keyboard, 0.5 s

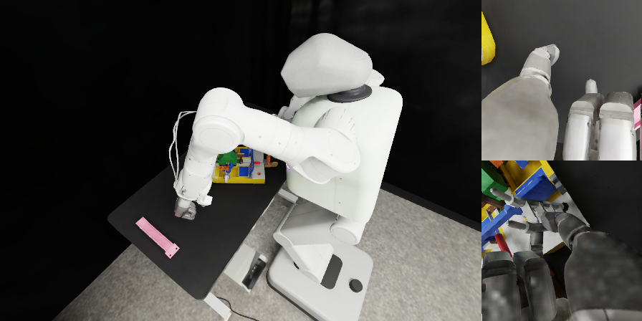R 117 831 879, -86 48 14, 2 -24 97, 6, tips -39 -88 191, -40 -102 193, -24 -79 96, -4 -83 91, 16 -88 80. L -183 811 455, 39 92 7, -80 37 -46, 56, tips -50 63 200, -50 130 200, -25 76 100, -5 79 94, 14 83 85. Camera 935, 0 74 67, 100 0 0

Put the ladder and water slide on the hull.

R> x6 L> a21 f3 s17 k4 q1 z2
